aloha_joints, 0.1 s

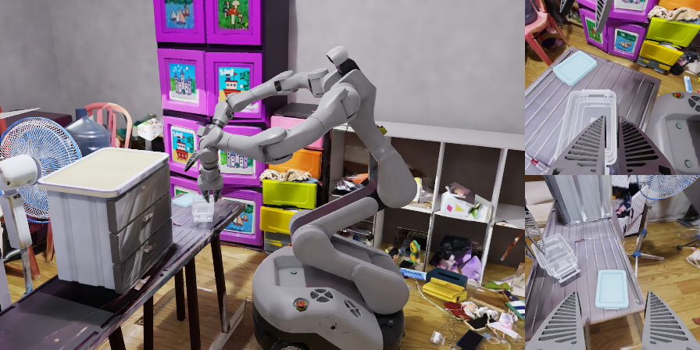R joints 25 -75 -94 -93 57 -22 37, 602 -249 122, 39 54 -75, 81 -58 0, 114. L joints -15 45 80 -99 -34 40 -46, 510 -15 83, 4 -55 -84, -100 -6 0, 20. Base. Camera 330 1826 862, -2 -94 -34, -100 2 0
[-0.259, 0.783, 1.390, -1.723, -0.599, 0.707, -0.802, 0.17, 0.440, -1.307, -1.638, -1.620, 0.998, -0.384, 0.637, 0.95, 0.000, 0.000, 0.000]

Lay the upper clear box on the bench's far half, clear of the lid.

[-0.259, 0.784, 1.389, -1.725, -0.596, 0.703, -0.802, 0.08, 0.440, -1.307, -1.638, -1.620, 0.998, -0.383, 0.639, 0.96, 0.000, 0.000, 0.000]
